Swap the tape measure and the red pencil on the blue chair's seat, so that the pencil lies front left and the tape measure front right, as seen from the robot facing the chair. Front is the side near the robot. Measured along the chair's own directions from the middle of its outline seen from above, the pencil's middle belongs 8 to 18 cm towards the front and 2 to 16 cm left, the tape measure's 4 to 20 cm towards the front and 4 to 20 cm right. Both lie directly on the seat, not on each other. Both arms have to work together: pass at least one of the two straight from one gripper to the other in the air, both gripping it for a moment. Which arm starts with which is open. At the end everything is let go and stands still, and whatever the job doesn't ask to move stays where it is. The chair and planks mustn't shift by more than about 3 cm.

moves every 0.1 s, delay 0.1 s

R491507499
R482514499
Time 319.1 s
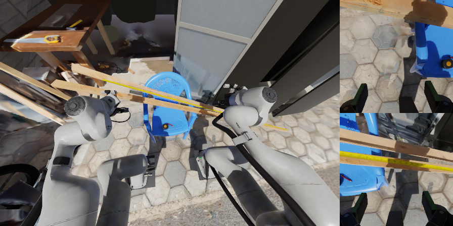C561 R597648353494589546600502509090e598601204 L417649334496589545599499511091e450602188

R472520498499500502500
R466523499499500504500
R464523499498501506500
R464523500498501507500
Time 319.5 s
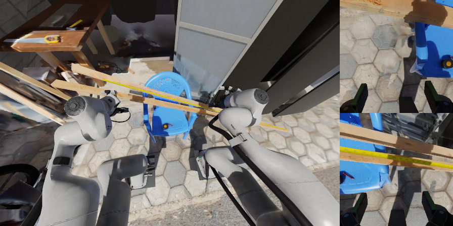C561 R590654352493590544599503510090e599601204 L417649334496589545599499511091e450602188

R464524501497501508500
R464524501496501509500
R464525501495501510500
R463525502494501510500
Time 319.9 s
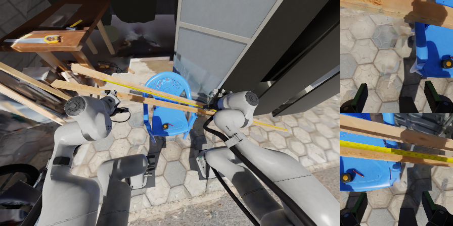C561 R581660351486590540599510510090e602600206 L417649334496589545599499511091e450602188

R463525502493501511500
R463525502493501511500
R464525502493501512500
R465525502493501512500
